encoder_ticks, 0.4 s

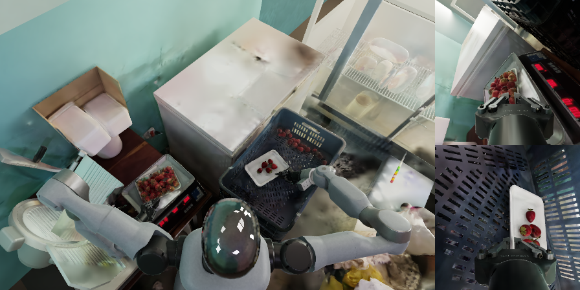R joints -151 -14 84 98 -6 24 -22, 467 -293 139, 36 54 -76, 64 45 62, 9. L joints 111 34 20 -135 -14 -7 -69, 290 313 193, 80 -31 -51, -59 -31 -74, 13. Camera -130 39 1449, 51 0 -86, 3 -100 2
335,1890,2998,3166,1974,2320,1801,9,3311,2429,2279,512,1890,1970,1267,13

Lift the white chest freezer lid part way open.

338,1911,3001,3172,1969,2337,1817,9,3311,2429,2279,512,1890,1970,1267,14
